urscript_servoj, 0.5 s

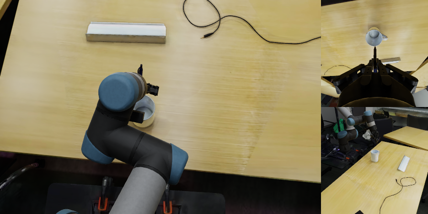R joints -202 -103 128 -137 -85 169, 469 -21 267, 39 -6 -92, 17 99 1, 10. Camera 150 -98 1150, 28 1 -96, 4 -100 0
servoj([-3.5245, -1.8055, 2.2396, -2.3957, -1.4835, 2.9469])
rq_move(225)

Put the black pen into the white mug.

servoj([-3.5283, -1.7731, 2.3099, -2.4754, -1.4913, 2.9402])
rq_move(254)
